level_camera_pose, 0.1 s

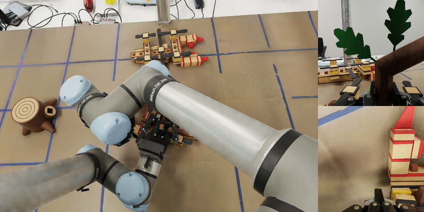R -139 701 204, 29 95 -10, 33 0 94, 0. L -17 674 274, 32 -1 95, 95 0 -32, 25. Camera 786, -6 91 41, 100 7 0
R465675301529595490533500594000 L496669318532499595595500468025

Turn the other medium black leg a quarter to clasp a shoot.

R465675300529595490533500594000 L496668318532499595595500468000
